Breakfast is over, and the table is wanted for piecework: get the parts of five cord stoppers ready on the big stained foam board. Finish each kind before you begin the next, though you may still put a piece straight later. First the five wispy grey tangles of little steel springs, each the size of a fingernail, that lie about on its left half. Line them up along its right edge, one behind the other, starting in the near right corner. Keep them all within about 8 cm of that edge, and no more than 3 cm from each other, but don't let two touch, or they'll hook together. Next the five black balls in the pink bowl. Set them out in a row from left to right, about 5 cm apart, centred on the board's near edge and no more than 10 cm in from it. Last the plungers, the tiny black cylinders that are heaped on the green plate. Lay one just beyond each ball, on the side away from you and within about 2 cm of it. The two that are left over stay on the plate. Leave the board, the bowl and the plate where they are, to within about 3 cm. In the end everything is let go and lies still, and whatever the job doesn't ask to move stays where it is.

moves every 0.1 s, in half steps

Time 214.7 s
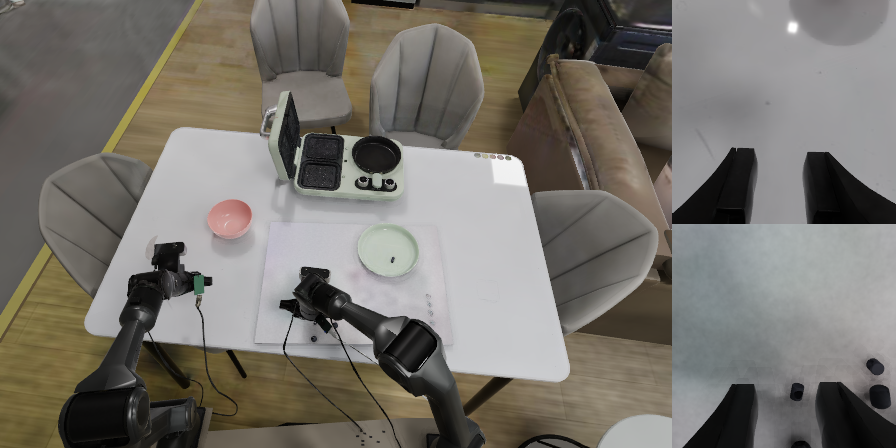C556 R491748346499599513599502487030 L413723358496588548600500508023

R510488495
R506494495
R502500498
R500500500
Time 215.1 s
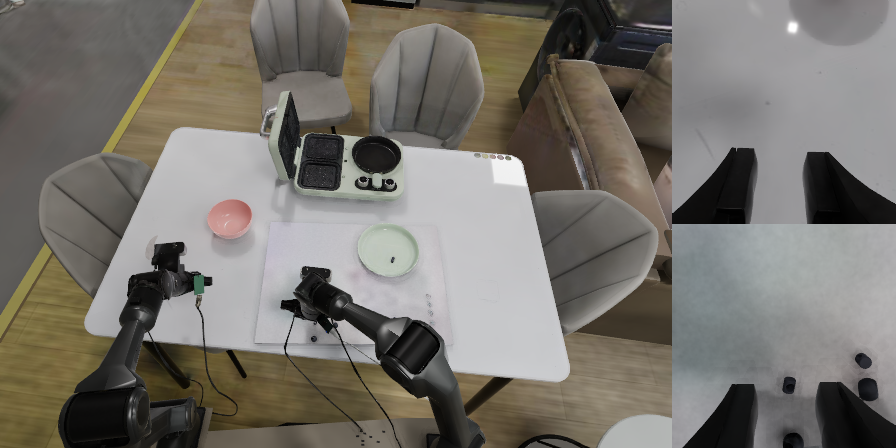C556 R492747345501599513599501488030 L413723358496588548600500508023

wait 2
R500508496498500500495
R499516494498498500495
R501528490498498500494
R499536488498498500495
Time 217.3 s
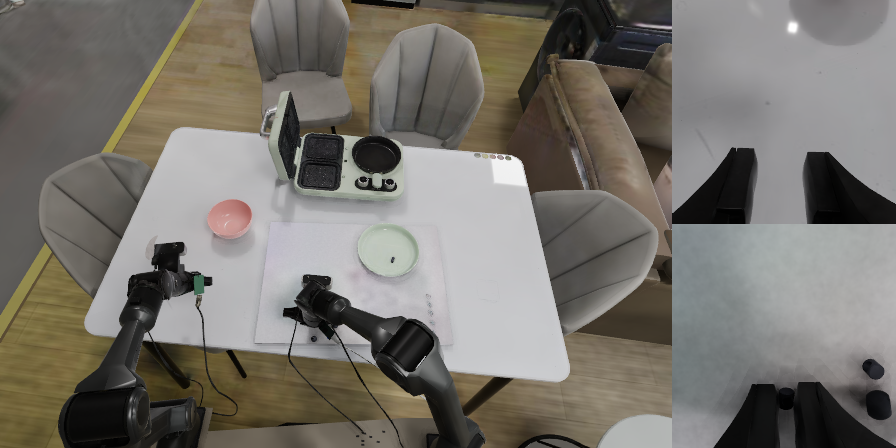C556 R493755344502599511599499489007 L413723358496588548600500508023

R496504500500500502495
R494504501500500502495
R494504501500500502495
R496502500500500502507
R496502500
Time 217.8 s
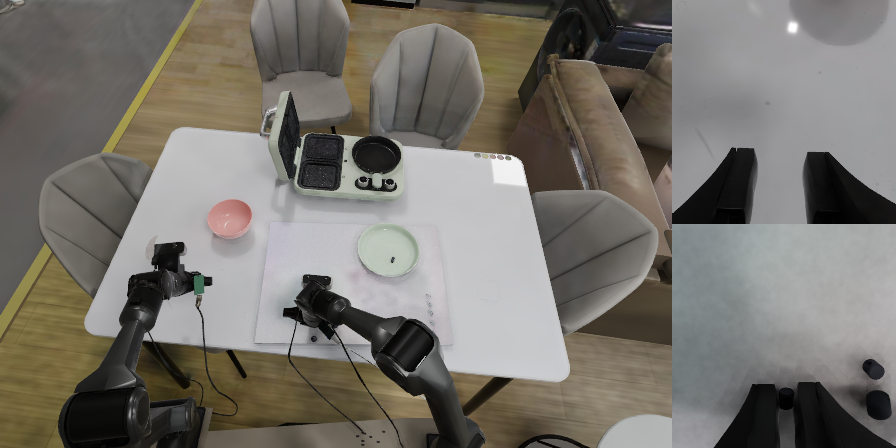C556 R493755344502599512599499489007 L413723358496588548600500508023

R496502500
R496502500
R496502500
R496502500
R496502500
R496502500
R496490500
R496478500
R496468504
R497456510
R501462516
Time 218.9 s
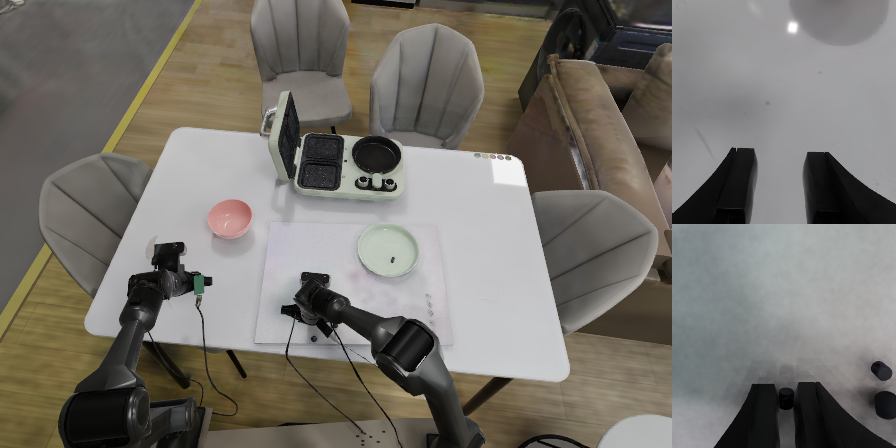C556 R491753345500599512599501489007 L413723358496588548600500508023

R506474518
R509488515
R513500509
R512500503
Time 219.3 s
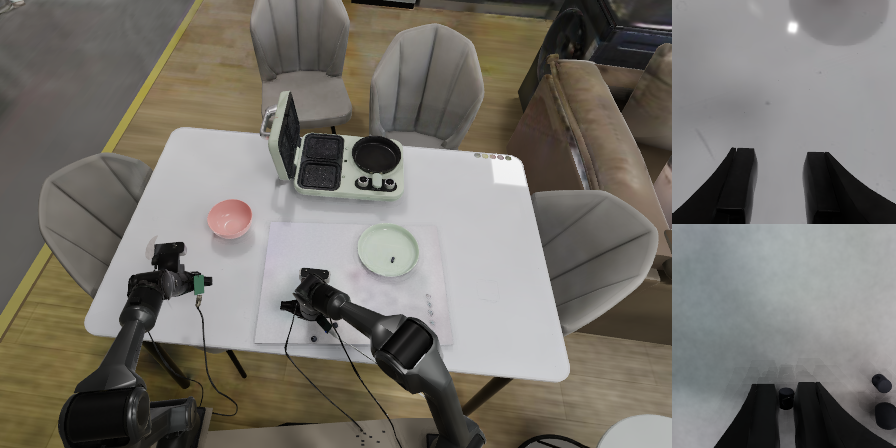C556 R491752347500599513599501489007 L413723358496588548600500508023

R510494501
R510490499
R508490499
R508490499
R508490499
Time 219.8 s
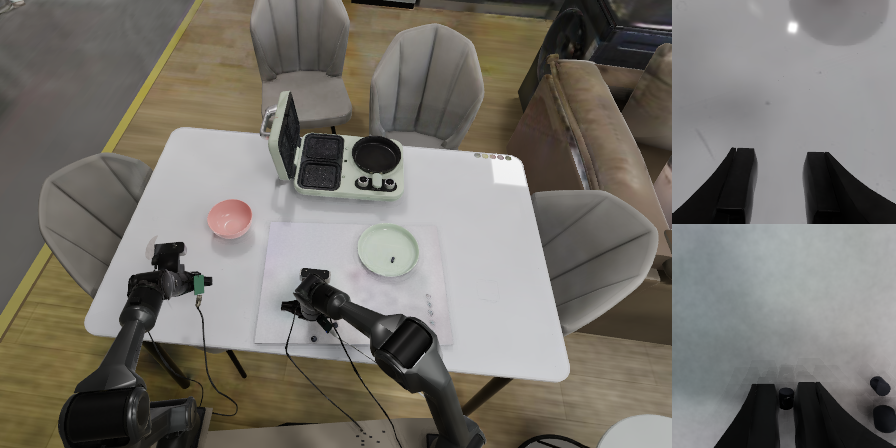C556 R491753347501599512599501489007 L413723358496588548600500508023

R506490499
R502490500
R500490502
R498492502
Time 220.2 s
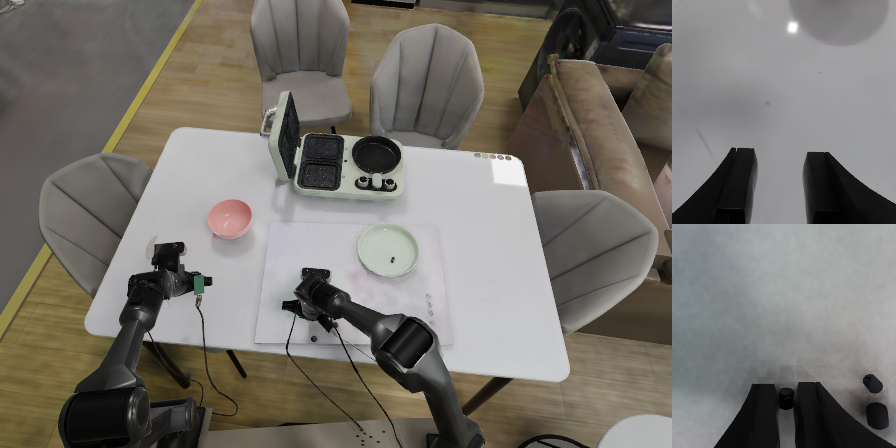C556 R492752347502599511599500489007 L413723358496588548600500508023

R500494500
R500498500
hold
hold
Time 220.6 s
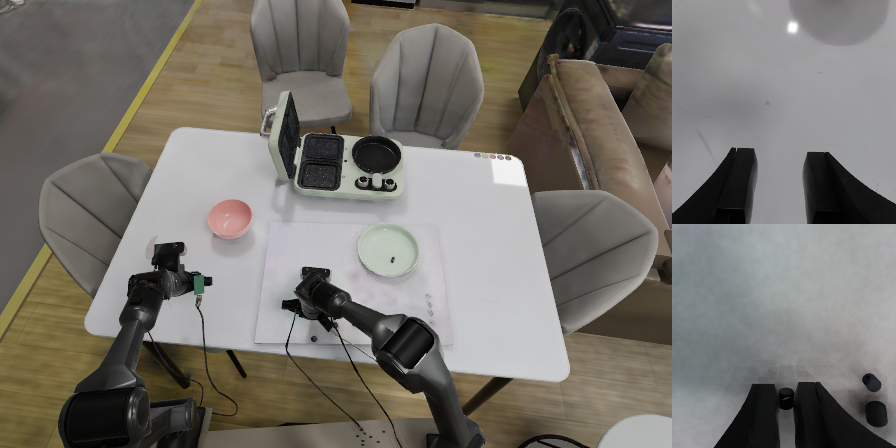C556 R492751347501599512599500489007 L413723358496588548600500508023

R500510500
R500516500
R500520500
R502526498
R500524500
R500522500
R500518500
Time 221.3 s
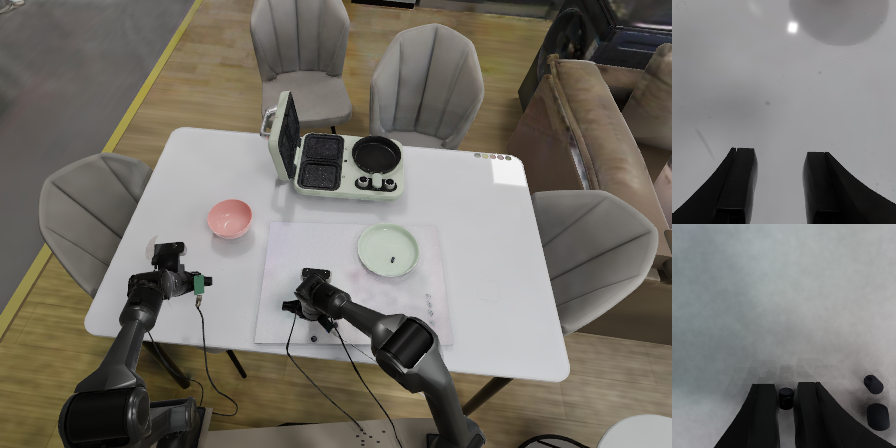C556 R492753347501599512599500489007 L413723358496588548600500508023

R500516500
R500516500
R500514500
R500512500
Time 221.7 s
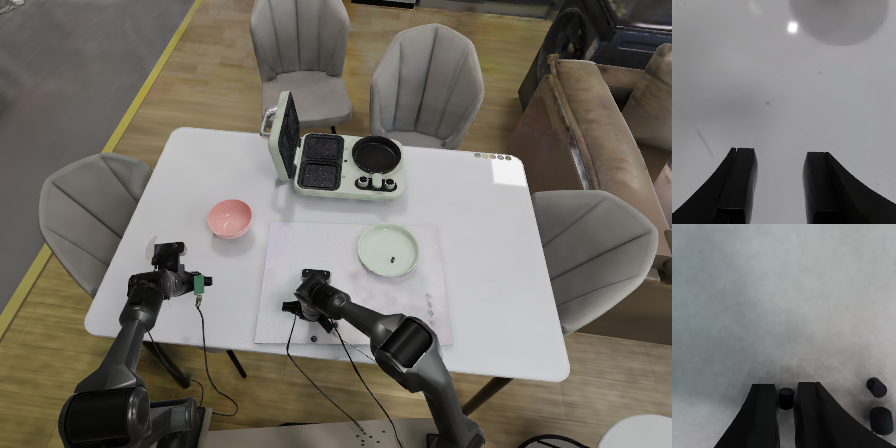C556 R492754347501599511599500489007 L413723358496588548600500508023

R500508500
hold
hold
R500500502500502500514
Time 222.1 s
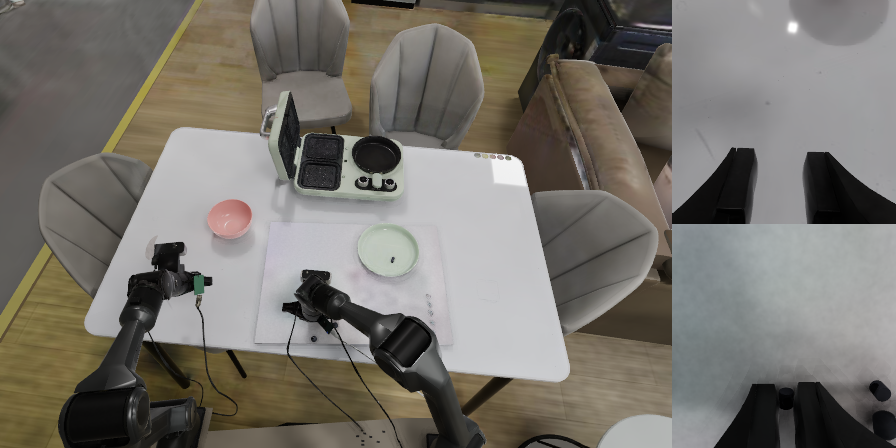C556 R492755347501599511599500489009 L413723358496588548600500508023

R500500502500502500510
R500500500500500500505
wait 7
R500488500
R500478500
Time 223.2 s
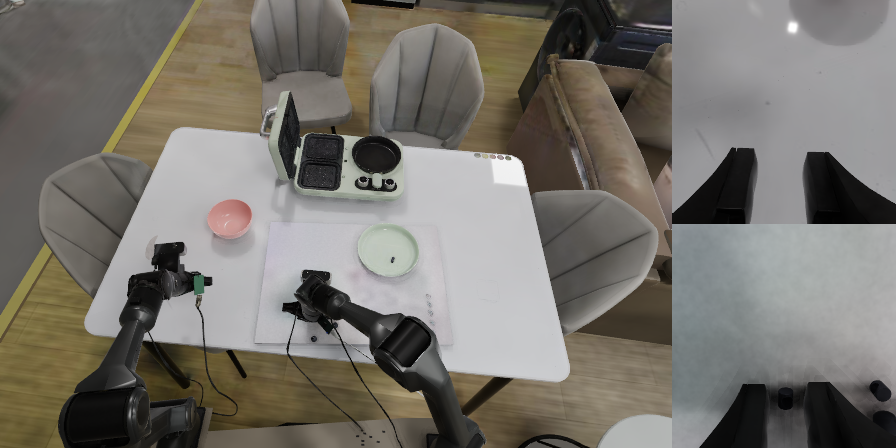C556 R492755347501599511599500489017 L413723358496588548600500508023

R501460494500500500515
R501442486500498500515
R499450462498494500508
R495466440498490500500
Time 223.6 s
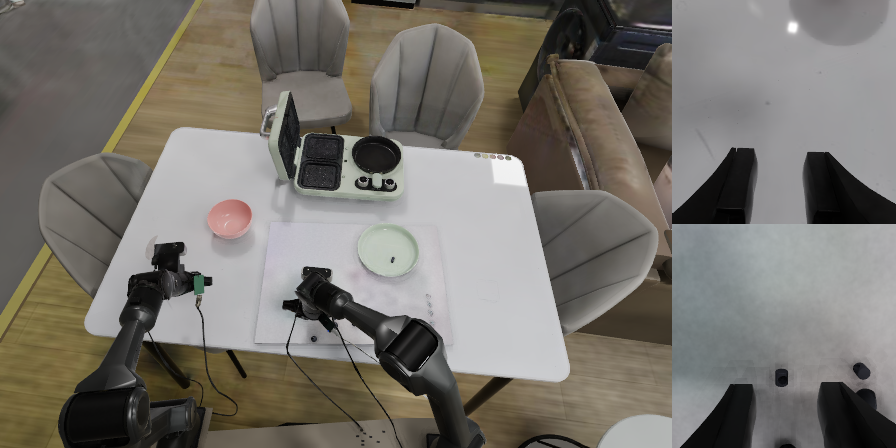C556 R492749346501599512599500489031 L413723358496588548600500508023

R493486426496488500500
R493500420494488501500
R493500440496492502500
R492500459
